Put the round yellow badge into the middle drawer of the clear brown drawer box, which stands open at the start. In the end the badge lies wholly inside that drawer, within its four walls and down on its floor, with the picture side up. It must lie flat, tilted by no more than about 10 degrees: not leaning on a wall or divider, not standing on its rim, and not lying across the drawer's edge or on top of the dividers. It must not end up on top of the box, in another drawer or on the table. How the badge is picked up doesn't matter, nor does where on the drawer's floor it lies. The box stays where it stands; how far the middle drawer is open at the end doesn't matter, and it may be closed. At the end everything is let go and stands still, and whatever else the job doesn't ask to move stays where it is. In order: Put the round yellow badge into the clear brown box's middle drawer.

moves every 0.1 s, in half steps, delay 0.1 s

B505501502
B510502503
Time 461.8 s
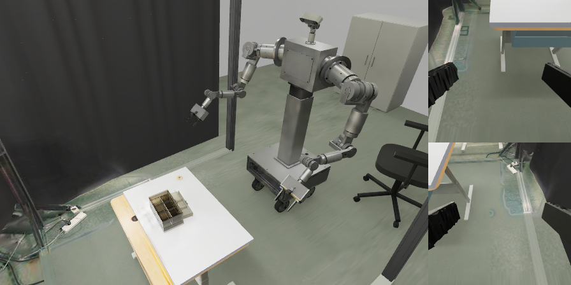C534 R447802765438567459446501584096e559765842 L603818552439568460445499583096e718767625 E500543

B515502504
B519503504
B520504505
B521504505
B521504506
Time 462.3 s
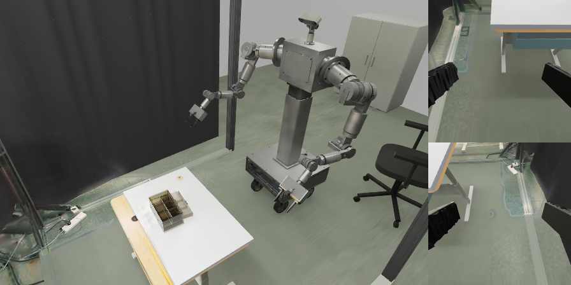C534 R443802761438567458445501584096e555765839 L600818549439568459444499583096e716767623 E500543

B521504506
B521504506
B521504506
B521504506
B521504506
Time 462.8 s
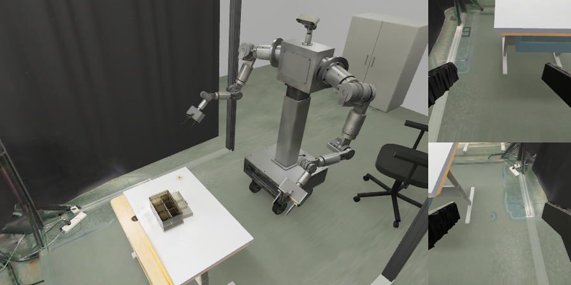C534 R439802754439567458444501583096e550765834 L598818544439568459443499582096e713767619 E500543

B522504505
B522505505
B522505506
B521505506
B521504506
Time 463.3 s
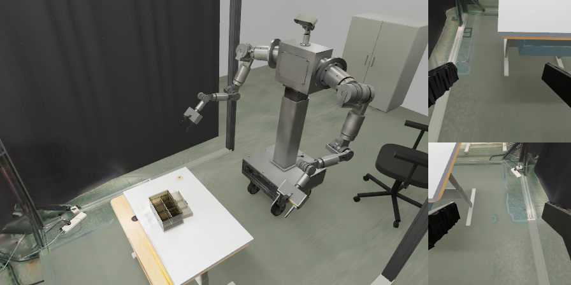C534 R434802747439567457443501582096e544765828 L596818539440568458442499582096e710767616 E500543

B521504506
B521504506
B521504505
B521504506
B521504506
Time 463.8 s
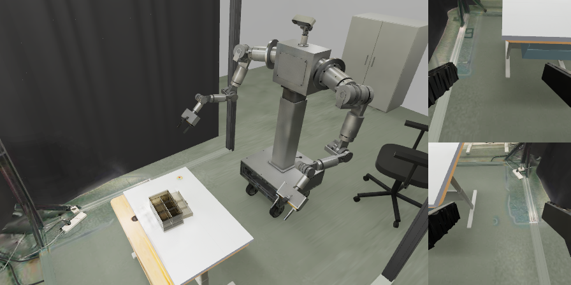C534 R430802740440567456442501582096e539765823 L594818535440568457441499581096e707767612 E500543

B521504506
B522504506
B522504506
B522504505
B522505505
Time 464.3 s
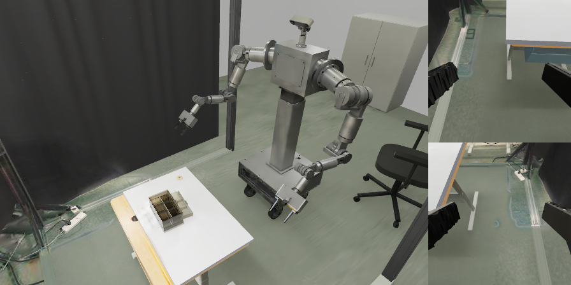C534 R425802733440567455441501581096e533765817 L592818530441568456440499580096e705767609 E500543

B521505506
B521505506
B521504506
B521504506
B521504506
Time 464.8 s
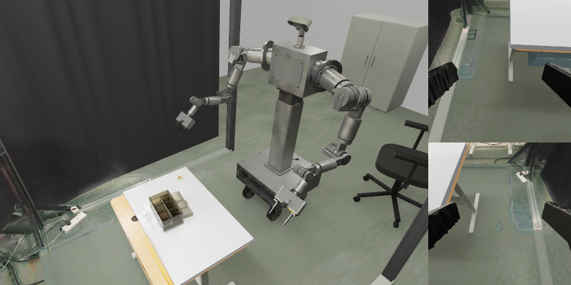C534 R421802726441567455440501580096e528765812 L591818525441568456439499579096e702767605 E500543

B521504506
B521504506
B522504505
B522504506
B522504505
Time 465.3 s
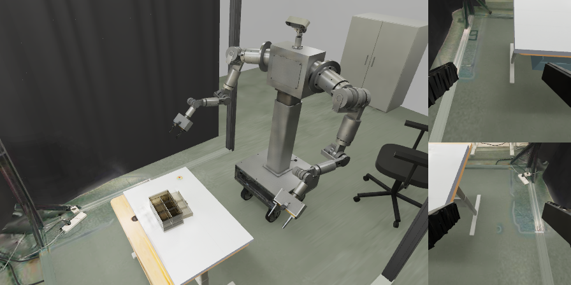C534 R417802720441567454439501579096e523765806 L589818520442568455438499579096e699767602 E500543

B521504506
B521504506
B521504506
B521505506
B521505506
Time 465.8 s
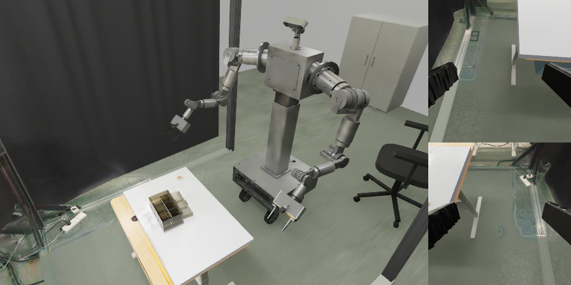C534 R413802713442567453438501579096e518765800 L587818515442568454437499578096e696767598 E500543

B522505506
B522504506
B522504505
B522504505
B521504506
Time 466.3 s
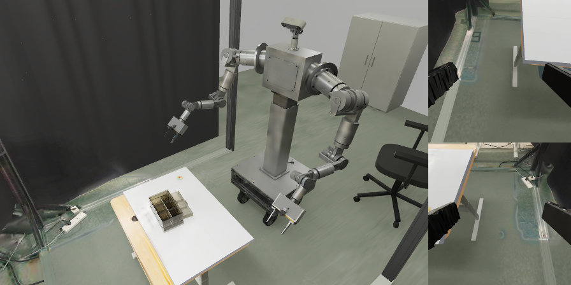C534 R408802705442567453437501578096e513765794 L585818510443568454436499577096e693767594 E500543

B521504506
B521504506
B521504506
B521504506
B521504506
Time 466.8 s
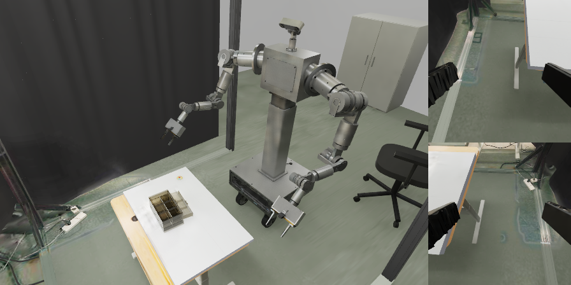C534 R405802698443567452436501577096e508765788 L584818505444568453435499576096e691767591 E500543

B521504506
B521504506
B522504506
B522504505
B522504505
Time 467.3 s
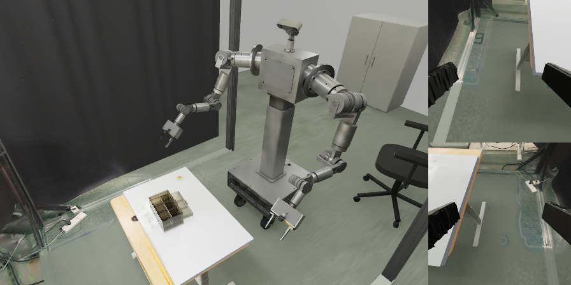C534 R401802691444567451435501576096e503765782 L582818500444568452434499576096e688767587 E500543

B522504506
B521504506
B521504506
B521504506
B521504506
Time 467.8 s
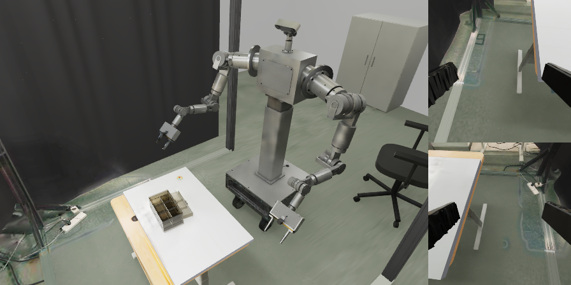C534 R397802684444567451435501576096e498765776 L580818495445568452434499575096e686767583 E500543

B522504506
B522504505
B522504505
B521504506
B521504506
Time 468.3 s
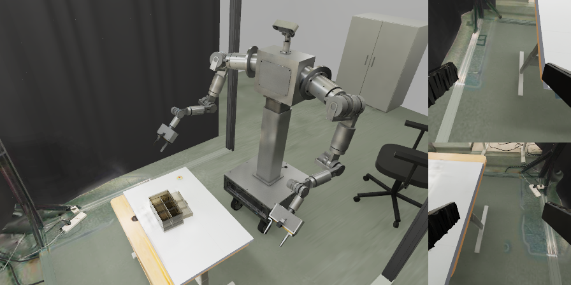C534 R393802677445567450434501575096e493765770 L579818490445568451433499574096e683767579 E500543

B521504506
B521504506
B522505506
B522505505
B522504506
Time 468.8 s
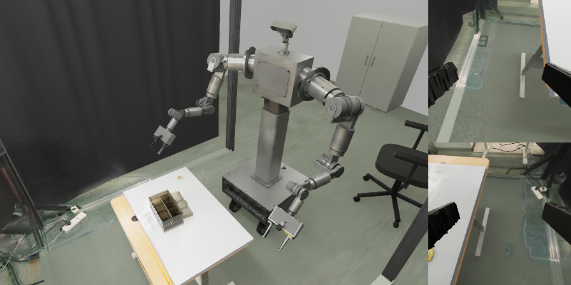C534 R390802669445567449433501574096e488765764 L578818485446568450432499573096e681767576 E500543

B522504506
B521504506
B521504506
B521504505
B521504506
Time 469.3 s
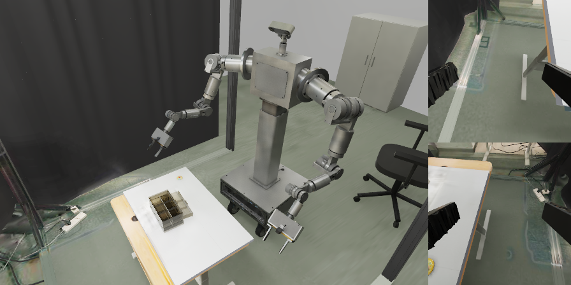C534 R386802662446567449432501573096e483765758 L576818480446568450431499572096e678767572 E500543

B521504505
B522504506
B522504506
B522504506
B522504506
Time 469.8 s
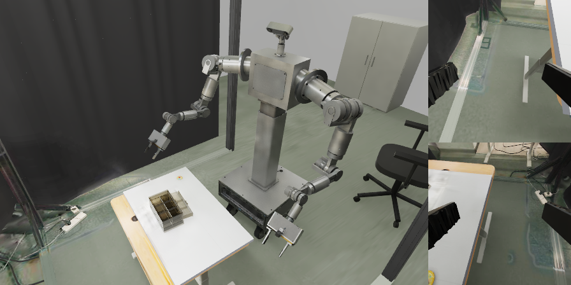C534 R383802654447567448431501572096e479765752 L575818474447568449430499572096e676767568 E500543

B521504506
B521504506
B521504506
B521504505
B522504505
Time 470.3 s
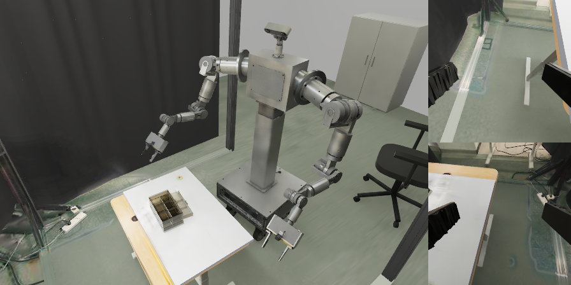C534 R379802647447567447430501572096e474765745 L574818469448568448429499571096e673767564 E500543

B522504506
B522504506
B522504506
B521504506
B521504506
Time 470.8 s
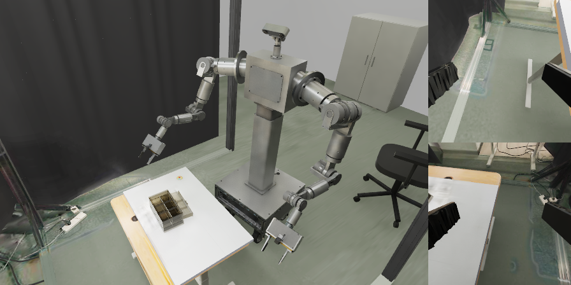C534 R376802639448567447429501571096e470765739 L573818464448568448428499570096e671767560 E500543

B521504506
B521504506
B522504506
B522504505
B522504505
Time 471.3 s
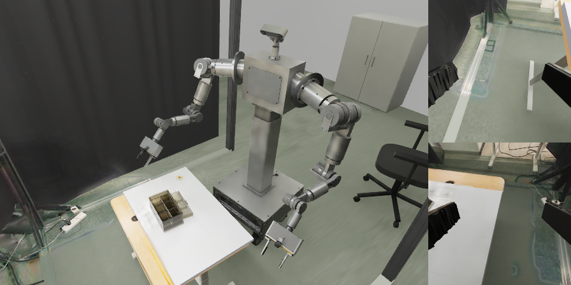C534 R373802632448567446428501570096e465765733 L572818459449568447428499569096e669767556 E500543

B522504505
B521504506
B521504506
B521504506
B521504506
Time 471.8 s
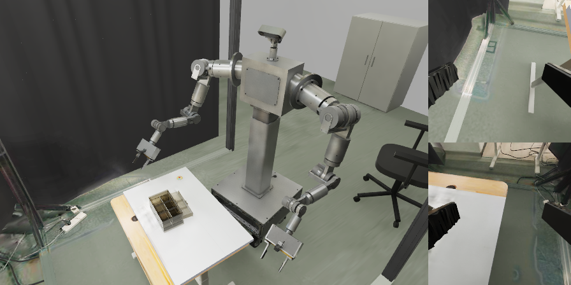C534 R369802624449567445428501569096e461765726 L570818453450568447427499568096e666767551 E500543

B521504506
B522504506
B522504506
B522504506
B522504506
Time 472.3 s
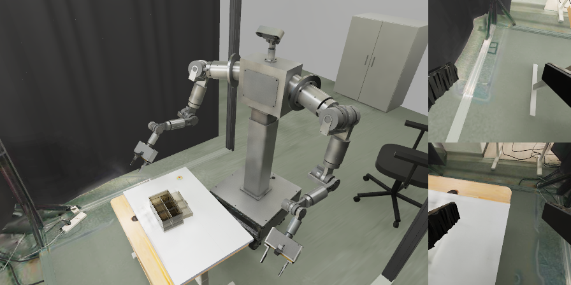C534 R367802617450567445427501568096e457765720 L570818449450568446426499567096e665767548 E500543

B521504506
B521504505
B521504505
B521504506
B522504506
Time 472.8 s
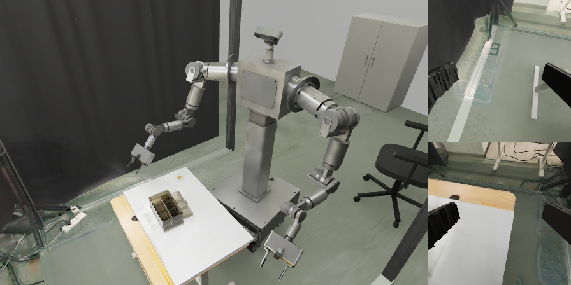C534 R364802609450567444426501567096e453765713 L569818443451568445425499566096e663767544 E500543

B522503506
B522503506
B522504506
B522504506
B517503504
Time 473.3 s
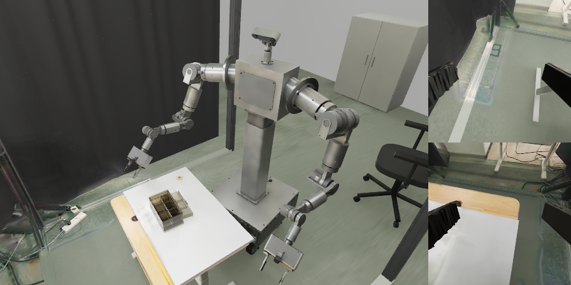C534 R361802601451567444425501566096e449765707 L568818438452568445424499565096e661767540 E500543

B512502503
B507501502
hold
hold
hold
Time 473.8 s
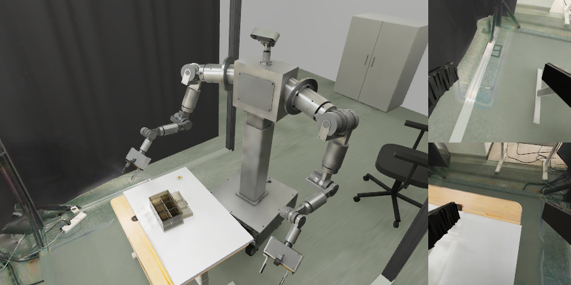C534 R360802598451567443425501566096e448765704 L567818436452568445424499565096e660767538 E500543

hold
R516504509503502497500
R530510519506504492500
R549518528511504488495
R563522538512506487495
R577526544514508482494
R588528550517510480495
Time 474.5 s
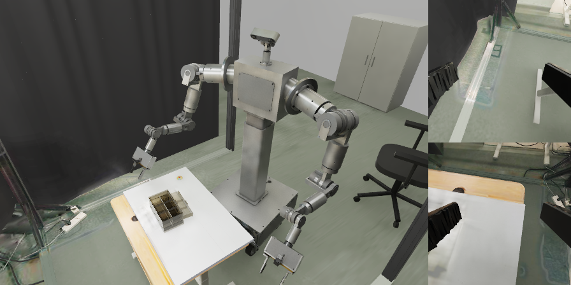C534 R375808607458578454429503570089e455766705 L568818436452568445424499565096e660767538 E500543

R589528552517510480494
R589530552517508480495
R589530552517508480493
R588530550517510480494
R589530552517510480494
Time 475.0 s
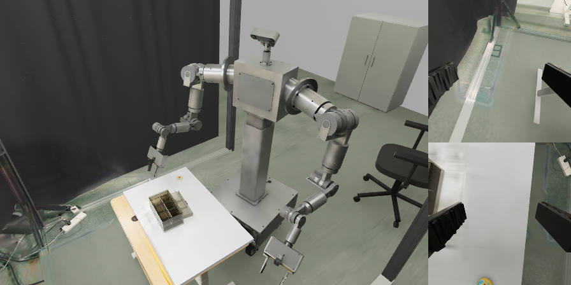C534 R399816622471592472436504577080e468767706 L568818436452568445424499565096e660767538 E500543

R589528552517508480495
R588532550517508480494
R588534550517510480495
R578534546517508483494
R569534538515508484495
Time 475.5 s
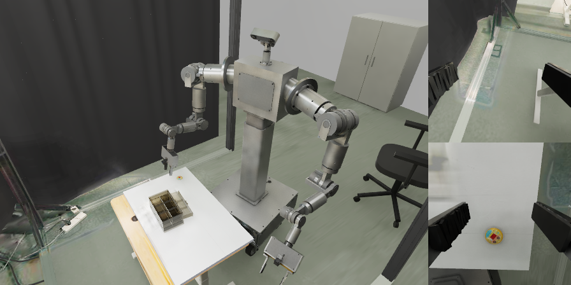C534 R423825636488599489444502583069e478767708 L568818436452568445424499565096e660767538 E500543

R554534530512506487500
R541534522509504489500
R529526517506504492500
R522520513505504493500
R511510506
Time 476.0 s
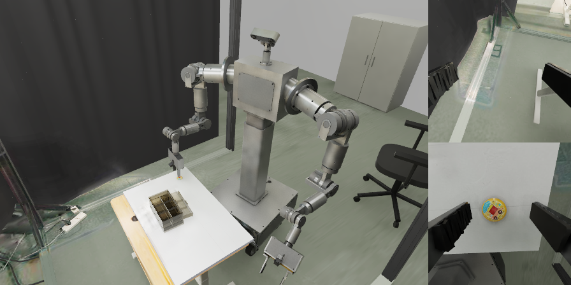C534 R434833642497600498448500585068e483766708 L568818436452568445424499565096e660767538 E500543

hold
hold
hold
R510510496500500500492
R519522494500500500492
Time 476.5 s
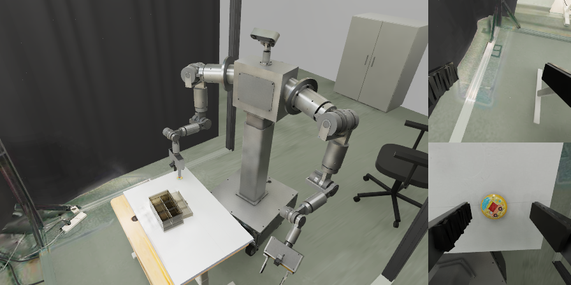C534 R435834642498600498448500585063e484766708 L568818436452568445424499565096e660767538 E500543

R516530494500500500495
R509534498
R506528500
R501520501
R500510500
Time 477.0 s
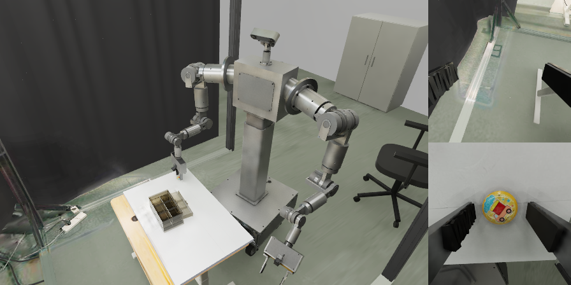C534 R437842642498600498448500585058e485766709 L568818436452568445424499565096e660767538 E500543

R500504500
hold
hold
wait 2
R500500500500500500495
R500500500500500500495
